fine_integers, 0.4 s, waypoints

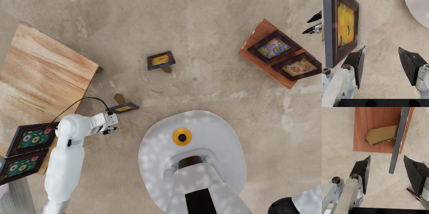R 432 -591 366, -13 17 -98, -71 67 22, 45. L 272 297 244, -30 -15 -94, -95 -5 31, 44. Camera 467 -19 1162, -20 8 -98, -31 -95 -1
43212,-59093,36588,12151,-28188,-3278,4482,27224,29744,24354,20628,-19183,-1635,4450

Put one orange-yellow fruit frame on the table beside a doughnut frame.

43220,-59086,36598,12144,-28205,-3302,4552,35874,29868,22861,19715,-20156,-2511,4594
